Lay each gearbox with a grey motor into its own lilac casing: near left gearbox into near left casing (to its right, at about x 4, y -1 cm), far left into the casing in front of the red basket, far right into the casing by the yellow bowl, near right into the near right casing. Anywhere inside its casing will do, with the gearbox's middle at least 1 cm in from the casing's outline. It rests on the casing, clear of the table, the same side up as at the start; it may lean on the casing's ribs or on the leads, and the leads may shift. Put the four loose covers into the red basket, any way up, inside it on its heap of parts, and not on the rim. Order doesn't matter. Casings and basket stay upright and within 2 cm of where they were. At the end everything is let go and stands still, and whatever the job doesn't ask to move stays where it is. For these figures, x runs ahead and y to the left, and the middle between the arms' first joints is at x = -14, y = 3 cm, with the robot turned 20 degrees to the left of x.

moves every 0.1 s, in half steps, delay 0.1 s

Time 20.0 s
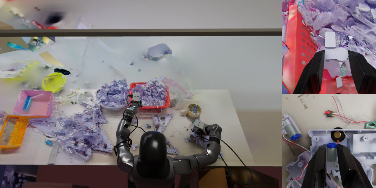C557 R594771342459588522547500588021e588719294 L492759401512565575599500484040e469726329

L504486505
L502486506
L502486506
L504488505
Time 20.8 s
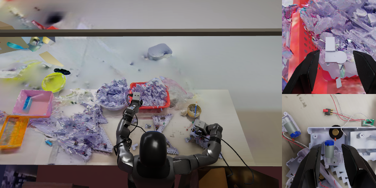C557 R595769342461589522547499588029e589717294 L492755402511564576599502484049e469725329

R505472496 L504470492
R509466495 L501464489
R505472496 L505468490
R501484497 L506478494
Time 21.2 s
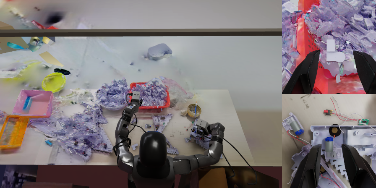C557 R596764341461589522547499588029e590715293 L491751400511564576599503484049e468724329

R500494500 L506490498
L503494501
Re501490502 L503494501
Re501490502 L502496499
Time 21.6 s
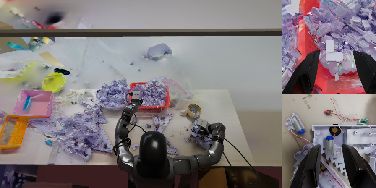C557 R596763341460589522547499588029e590714293 L492749400511564576599503483049e467724329

hold
L502496499
hold
hold
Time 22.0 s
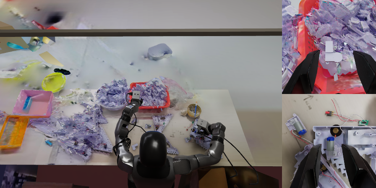C557 R596763341459589521547500588029e590713293 L492749400512563576599501483049e467724329

hold
hold
hold
hold
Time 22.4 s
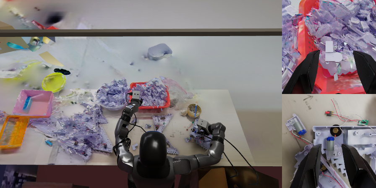C557 R596763341459589522547500588029e590713293 L492749400512563576599501483049e467724329

hold
R494500495503508503500 L501492491499506503500
R489500493508514506500 L501484483497512503500
R483500493509514508500 L503484482497512503500
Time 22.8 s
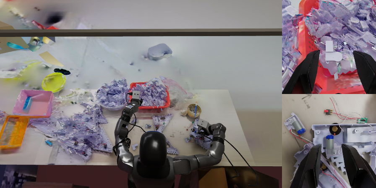C557 R596764340460589524550499587029e591713292 L491748399513564576598502482049e466723329

R482494504513514508500 L507488477497516503500
R487494504513516508500 L512492473497520503500
R489494504511516509500 L512494471497522503500
R489494506513516508500 L515502468495526506500
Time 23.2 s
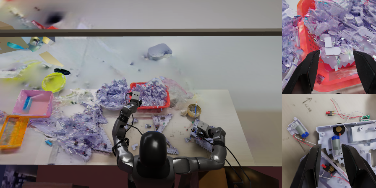C557 R595764338460586532558497581029e592710286 L492745395518565574596504473049e463722328

R491494505513516507500 L517508467495528506500
R490494503513516507500 L515510468495528506500
R489492506513516508500 L517512467494530506500
R490494503513520508500 L515514468494534508500
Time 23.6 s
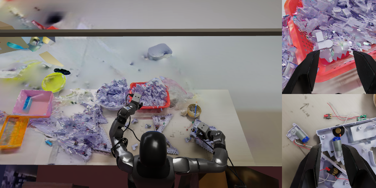C557 R594764337461582541566495575029e592708282 L494746390527567569590506458049e459722327

R492492507513516508500 L511512474494528508500
R491494505513516508500 L509510476496528508500
R492494507515518508500 L512510473494532508500
R492496502513516507500 L506508479496526508500
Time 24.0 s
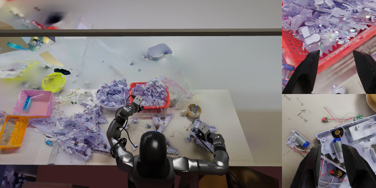C557 R593765337463578550575493566029e592706279 L496748384537571559580507441049e456720326

R490490507515516508505 L509508481498528507500
R491492505515518508505 L509510476496530508500
R492494502513514507500 L505508484498524507500
R492492507514516506500 L507508481498526507500
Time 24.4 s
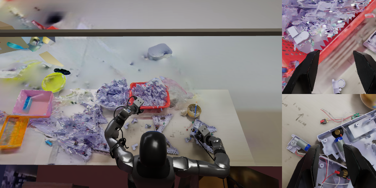C557 R592765336466573559582492557033e592705276 L497749380544575550568508427049e454717325

R493494504515520508500 L508508479496532508500
R492494502511516507500 L503506484498524507500
R493492504513516508500 L505510484498526507500
R492494502513518508500 L506510479496530508500
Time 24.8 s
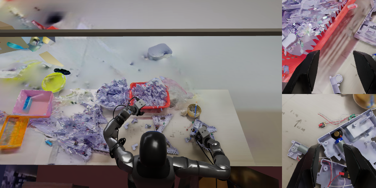C557 R591764337470568567587491548033e592704274 L499750376549578539555508417049e453715325

R493498498511516507500 L504504486500524506500
R491496499511516507505 L503506484498526507496
R493498498513520508505 L506508479496530508500
R493498498511516509500e498516475 L504506486498524507500
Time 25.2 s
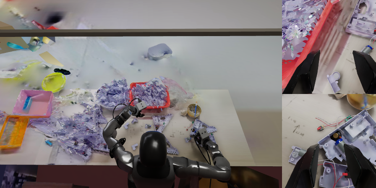C557 R590764336475563573592492538037e592704272 L500751372552580529539507408047e453714325

R493498498511516509500e498520473 L501508485498524507500
R495498497513518507500 L503508482498528507500
R494500495508514504500 L502506487500524506500
R492498496510514505500 L502508487498524507500
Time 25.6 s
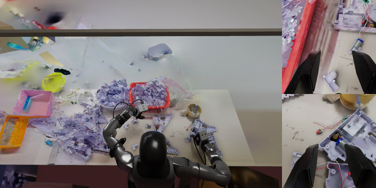C557 R590764336481557580596495526038e591706269 L502753368553583517522506403046e453713325

R492498494511516507500 L505510482498528507500
R492500494511516507500 L504508486498524507500e508510504
R491500492510514505506 L505512484498526507500e508512504
R491502490510516505506 L505512484498526507500
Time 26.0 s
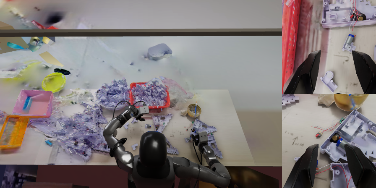C557 R589764336488551585599496516039e591708266 L503755364552585506505504400046e454713326

R488504487508514506500 L506510486499524504500
R482506483504510505510 L505516488497522505500
R479506479503504503510 L507516489499520504500
R476506478501502502506 L506518492499518504500
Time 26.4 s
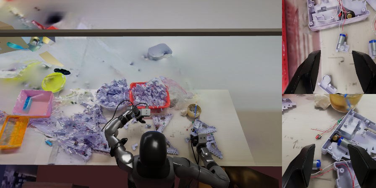C557 R588764335494547588600498508050e590711263 L505757360550587497490502401046e456714327

R477506480 L504516492499516504500
R479506481501500502500 L503514495499512504500
R482506483501500502507 L499512498499508504500
R482504483501500502507 L500512500
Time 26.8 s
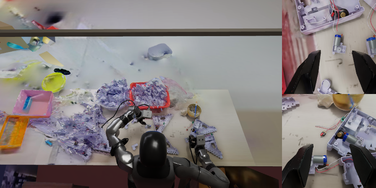C557 R585764333495546589600498507054e589711262 L506759359547588491480501402046e458715327

R482506483 L501512502499504503500
R482506483 L501510504
R483506485 L499510504500502500500
R484506484 L499508503500502500500
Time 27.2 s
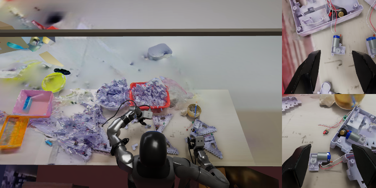C557 R584765331495546589600498507059e589711260 L506761358546588489477500403046e459716328

R484504484 L499508503
R484504484 L499508503501502502500
R485504486 L499508503
R485504486 L499508503500502500500
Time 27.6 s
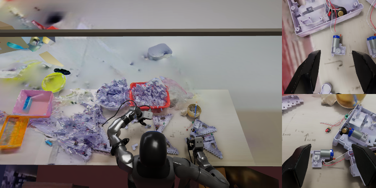C557 R582765330495546589600498507059e589711260 L506762358546588489475500403046e459716328

R485506486 L499508503
R485506486 L501508502498502501500
R485504486 L501508502
R485504486 L501508502499502503500
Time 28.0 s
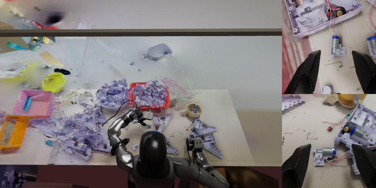C557 R581765329495546589600497507059e588711259 L507763358546588487474500403046e459717328

R485504486 L499506503
R485504486 L499508503501502502500
R487506485 L499506504
R488504487 L499506504
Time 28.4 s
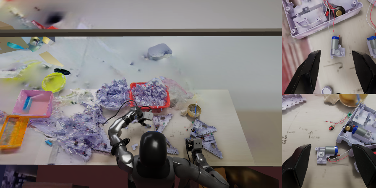C557 R580765328495546589600497507059e588711259 L507764357545588486472499404046e460717328

R490504488 L497504503
R491504490 L497504503
R491504490 L497502503
R491504490 L497500503
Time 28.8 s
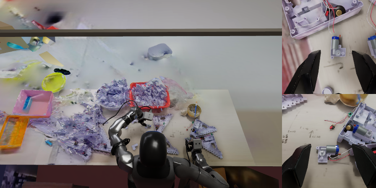C557 R580766328495546589600498507059e588711258 L507765358545588486472499404046e460717328

R494502494
R497500497
hold
hold
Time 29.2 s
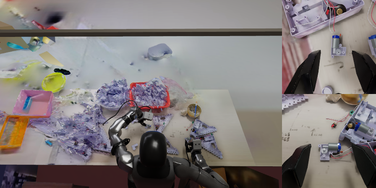C557 R579766327495546589600498507059e588712258 L507765358544589486472499404046e461717328

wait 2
R499510504 L508510498
R497518511 L515518495500502500500
R500528513 L521524493
R502528506 L517520495
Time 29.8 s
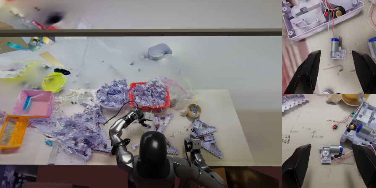C557 R579767328494545589600499507059e588714258 L509766357545588485471499404046e461718328

R501530504 L511524496501502502500
R502532506 L511528496
R501526504 L510524497
R503524501 L506520498
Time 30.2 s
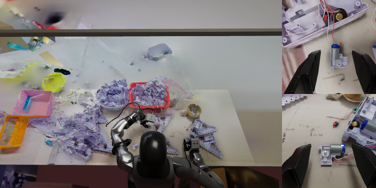C557 R578771330495545589600499506059e587719259 L511770356544588485471499404046e464721329

R502522499 L504520499
R503520501 L506518498
R502518499 L504516499
R503514501 L502512499
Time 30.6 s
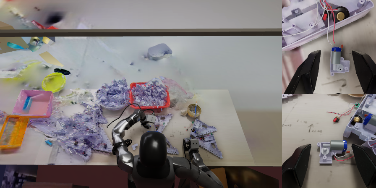C557 R578774330495545589600499506059e586721259 L512773356544588485471499404046e465722329

R503510501 L501510497
R502508499 L501506497
R502506499 L501504497
R502504499498500501460 L501504497500502500460
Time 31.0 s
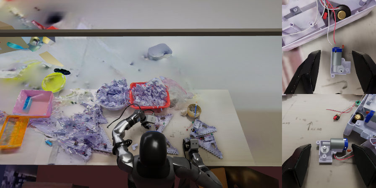C557 R578776330495546589600499506059e586722259 L512774356544588486471499404046e465723329

R502502499498500501460 L501504497500502500460
R502502499498500501460 L502502499500502500470
R502502499499500498462 L500500500500502500490
R502502499499500498462 L500502500500500500490
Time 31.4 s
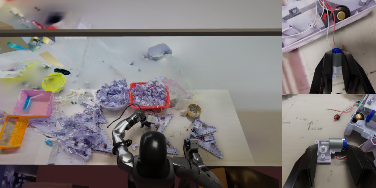C557 R578776330495546589600499507038e586722259 L512774356544588485470499405011e465723329

R502502499500500500462 L500502500500500500490
R502490499 L500490500
R504478499 L502478499
R503466501 L504468499
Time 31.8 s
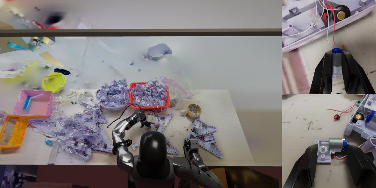C557 R579775330494547588600498508038e586722259 L512774356544589485470499405011e465722329

R504458505 L509462501
R506458505 L513460500
R510458505 L515460500
R511454507 L515462500
